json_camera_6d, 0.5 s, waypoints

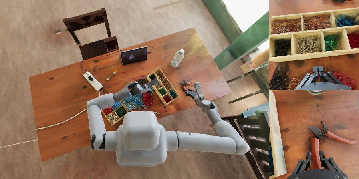R 461 5 1272, -22 -47 86, 96 -27 9, 22. L 151 -7 1251, 56 -4 83, 47 84 -28, 3. Camera 1271, 0 -31 -95
{"right": {"position": [0.461, 0.005, 1.272], "rotation": [-0.187, -0.842, -0.505, 0.958, -0.269, 0.094], "gripper": 0.022}, "left": {"position": [0.151, -0.007, 1.251], "rotation": [0.677, -0.548, -0.491, 0.474, 0.835, -0.278], "gripper": 0.003}}

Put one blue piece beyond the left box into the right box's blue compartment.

{"right": {"position": [0.461, 0.004, 1.272], "rotation": [-0.188, -0.842, -0.505, 0.958, -0.270, 0.094], "gripper": 0.023}, "left": {"position": [0.302, 0.017, 1.240], "rotation": [0.610, -0.486, -0.626, 0.400, 0.871, -0.287], "gripper": 0.000}}
